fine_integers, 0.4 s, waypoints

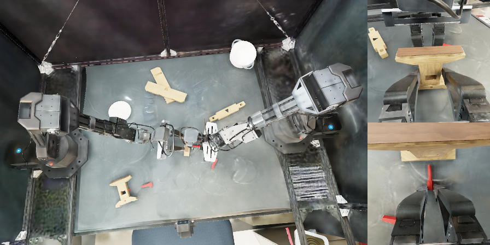R -33 -99 17, 7 36 -93, 98 -19 1, 8. L -22 -35 54, -17 -92 -34, -98 18 0, 34. Camera -222 -22 923, 31 -2 -95, -10 -99 -2
-3327,-9920,1704,-22140,-18353,-4251,803,-2203,-3508,5388,12975,-15618,9125,3366

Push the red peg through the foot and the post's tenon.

-3361,-9504,1790,-22296,-18425,-4080,0,-2204,-3512,5387,12972,-15621,9128,0
